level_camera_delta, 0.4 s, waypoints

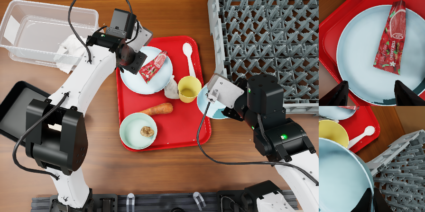R 194 673 267, -19 66 73, 45 -60 66, 4. L -73 772 395, 19 92 33, 83 3 -56, 49. Camera 891, 1 95 30, 100 -1 0

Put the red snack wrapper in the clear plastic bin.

R563490509489521514497 L533520496495514500501
